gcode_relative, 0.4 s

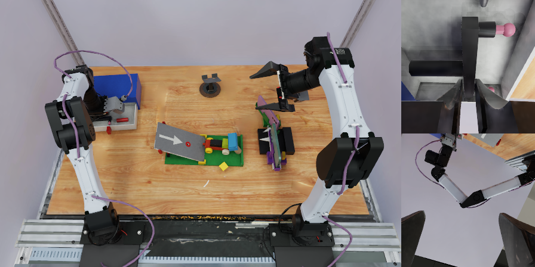R 340 -149 319, 16 75 -64, -91 -13 -39, 90. L 445 462 35, 2 1 -100, -100 -7 -2, 12. Camera -196 -4 958, 52 2 -85, 1 -100 -2

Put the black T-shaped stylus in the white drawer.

T1 G91 G1 X0.0 Y0.0 Z0.0 A0.0 B0.0 C0.0 S91.0
T2 G91 G1 X0.4 Y-0.1 Z0.1 A0.0 B-0.1 C-0.3 S30.0
